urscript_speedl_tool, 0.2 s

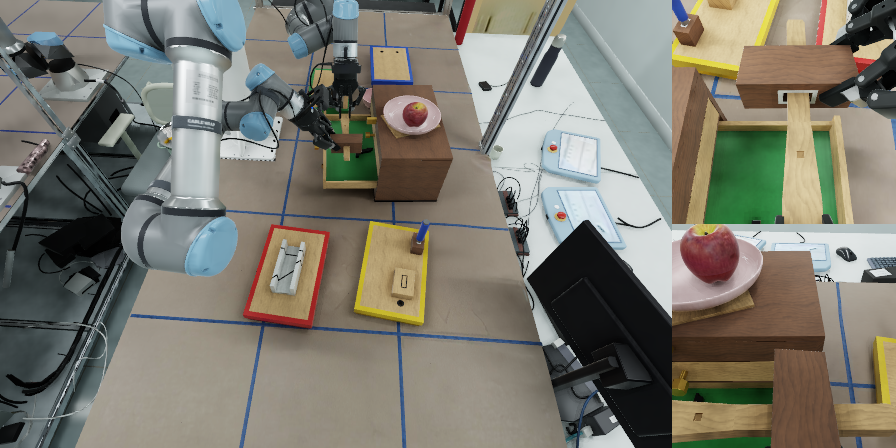R 10 750 838, 67 74 2, 2 1 -100, 43. L 39 745 970, 1 89 -45, -100 0 -1, 28. Camera 1006, 1 82 57, 100 -1 0

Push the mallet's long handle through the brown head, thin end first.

speedl(in_tool([0.000, 0.000, 0.000, 0.00, 0.00, 0.00]), a=5) # right
rq_move(249) # right
speedl(in_tool([0.045, -0.003, 0.024, 0.00, 0.00, 0.00]), a=5) # left
rq_move(255) # left
